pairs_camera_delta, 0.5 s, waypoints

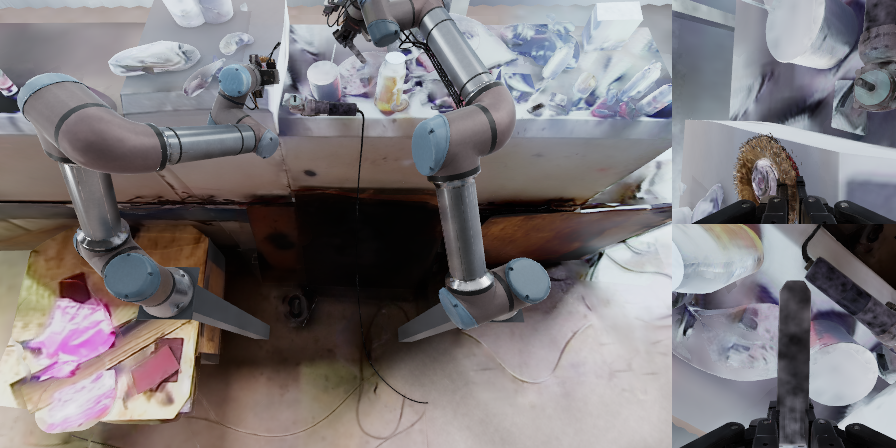R 36 -607 1160, -17 4 98, -82 55 -16, 20. L -252 -504 1187, 4 -43 90, 3 90 43, 9. Camera 1087, 0 -37 -93

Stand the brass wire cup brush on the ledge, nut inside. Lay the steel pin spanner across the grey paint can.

R: position x=-88 y=+18 z=+60 rotation rx=+0.4 ry=+3.8 rz=+8.5 grip=-20 | L: position x=-2 y=+4 z=-3 rotation rx=-0.1 ry=+0.0 rz=+0.0 grip=+11
